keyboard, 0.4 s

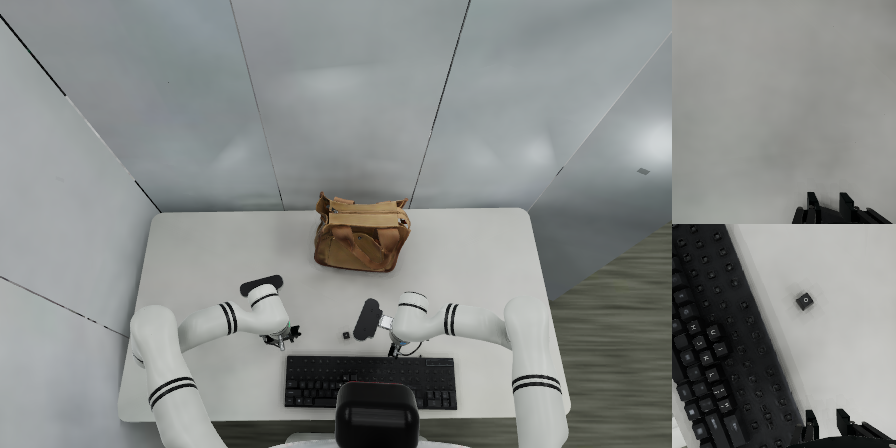R 141 1193 226, 1 100 0, 35 0 94, 25. L -144 1173 236, 0 100 0, 96 0 26, 25. Camera 1246, -1 90 43, 100 1 0

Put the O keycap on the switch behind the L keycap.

R> d69 f16 w49 e13 L> d106 f19 w19
